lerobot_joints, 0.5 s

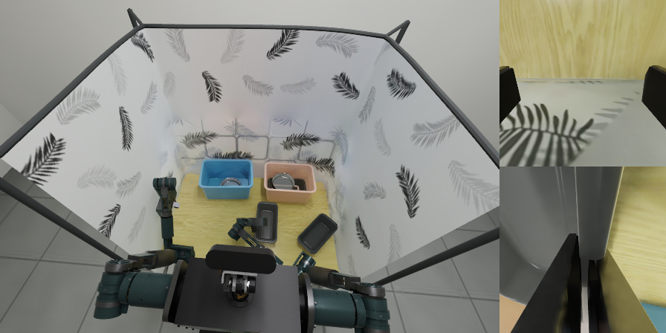R joints -70 114 39 -69 152 -96 49, 452 -40 65, 42 -26 -87, 2 96 -27, 2. L joints -112 -103 91 -113 17 133 96, 429 431 173, 3 1 -100, -100 -2 -3, 80. Camera -96 -26 1281, 62 4 -78, 8 -100 1
{"right_j1.pos": -70.5, "right_j2.pos": 113.7, "right_j3.pos": 39.2, "right_j4.pos": -69.0, "right_j5.pos": 151.7, "right_j6.pos": -96.4, "right_j7.pos": 48.6, "right_grip.pos": 3, "left_j1.pos": -112.4, "left_j2.pos": -103.2, "left_j3.pos": 90.7, "left_j4.pos": -112.7, "left_j5.pos": 17.5, "left_j6.pos": 132.8, "left_j7.pos": 96.0, "left_grip.pos": 100}

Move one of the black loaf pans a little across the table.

{"right_j1.pos": -71.6, "right_j2.pos": 113.0, "right_j3.pos": 38.6, "right_j4.pos": -67.0, "right_j5.pos": 151.2, "right_j6.pos": -93.8, "right_j7.pos": 50.5, "right_grip.pos": 0, "left_j1.pos": -112.4, "left_j2.pos": -103.0, "left_j3.pos": 90.6, "left_j4.pos": -112.9, "left_j5.pos": 17.4, "left_j6.pos": 133.0, "left_j7.pos": 96.1, "left_grip.pos": 99}
